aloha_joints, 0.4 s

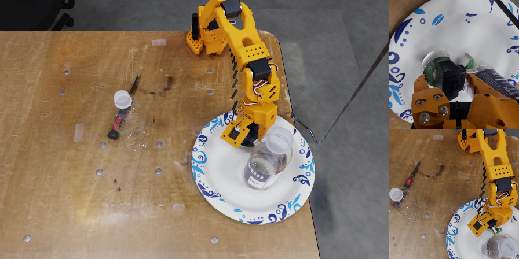R joints -19 27 -18 60 -153, 273 88 48, 33 11 -94, 68 66 32, 49. Camera 545 -36 601, -45 0 -89, 0 100 0
[-0.324, 0.466, -0.307, 1.053, -2.673, 0.43]

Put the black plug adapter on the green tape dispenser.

[-0.319, 0.333, -0.299, 1.098, -2.673, 0.43]
